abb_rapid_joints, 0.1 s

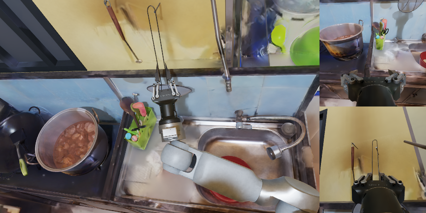R joints -30 79 -26 92 20 0 60, 668 -31 572, 92 -12 37, -9 -99 -9, 25. L joints 129 -70 -75 -135 -27 30 31, 300 355 297, 78 -19 -60, -26 -96 -4, 102. Camera 148 -70 1158, 54 10 -84, -18 -95 -24
T_ROB_R: MoveAbsJ [-30.0,79.1,-25.7,92.2,19.7,0.2,59.9], vmax, fine, tool0;
T_ROB_R: g_MoveTo 24.8;
T_ROB_L: MoveAbsJ [129.2,-70.4,-74.7,-135.0,-26.8,30.1,30.5], vmax, fine, tool0;
T_ROB_L: g_MoveTo 101.8;

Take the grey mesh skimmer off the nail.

T_ROB_R: MoveAbsJ [-29.6,78.4,-27.1,93.1,20.6,0.0,61.6], vmax, fine, tool0;
T_ROB_R: g_MoveTo 0.0;
